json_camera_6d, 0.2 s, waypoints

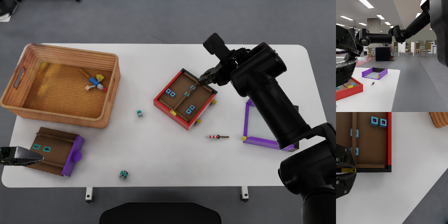R 128 -126 932, -41 4 91, 63 -71 32, 8. L -312 106 581, 99 1 17, -16 41 90, 18. Camera 872, 2 -39 -92
{"right": {"position": [0.128, -0.126, 0.932], "rotation": [-0.659, -0.703, -0.266, 0.628, -0.710, 0.320], "gripper": 0.008}, "left": {"position": [-0.312, 0.106, 0.581], "rotation": [0.056, 0.913, -0.403, -0.158, 0.407, 0.900], "gripper": 0.018}}

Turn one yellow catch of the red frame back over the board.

{"right": {"position": [0.128, -0.126, 0.932], "rotation": [-0.659, -0.703, -0.267, 0.628, -0.710, 0.320], "gripper": 0.000}, "left": {"position": [-0.312, 0.106, 0.581], "rotation": [0.055, 0.914, -0.403, -0.159, 0.407, 0.900], "gripper": 0.019}}
